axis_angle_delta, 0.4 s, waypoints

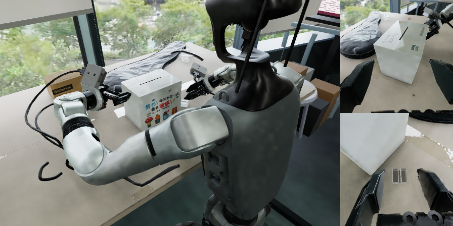R 345 -172 54, 62 50 -60, 63 -78 0, 48. L 348 114 176, 35 -90 -26, -93 -36 1, 81. Camera -209 359 537, 62 -50 -60, -62 -78 0

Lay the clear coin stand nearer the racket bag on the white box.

right position: 0.5 0.5 -3.0; rotation: 0.31 -0.04 -0.95 0.9; gripper: 4.3
left position: 0.0 0.0 0.0; rotation: 0.45 0.61 -0.65 0.1; gripper: 8.2
